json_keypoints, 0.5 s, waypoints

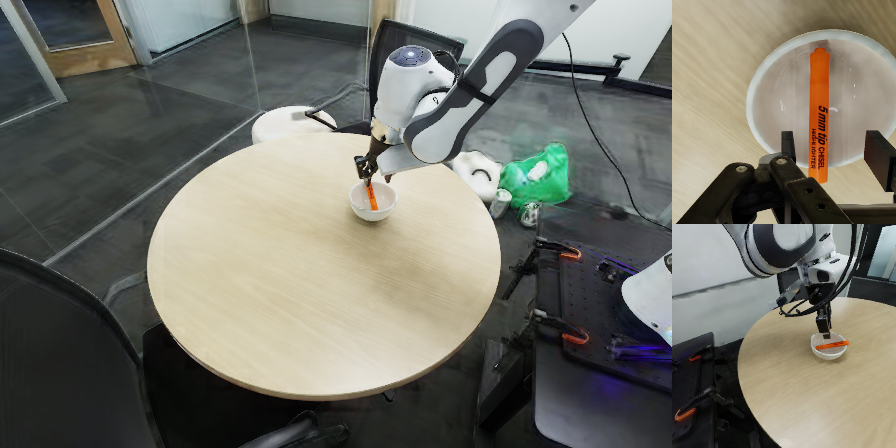R 603 -143 117, 15 -19 -97, 78 63 0, 51. Camera 426 552 669, 27 -65 -71, -92 -38 -1
{"arm": {"points": [584.9, -120.1, 233.5, 575.1, -165.4, 117.2, 630.7, -120.5, 117.0]}}

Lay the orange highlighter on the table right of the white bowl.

{"arm": {"points": [598.1, -130.8, 170.0, 588.1, -177.1, 54.0, 644.8, -132.8, 53.7]}}
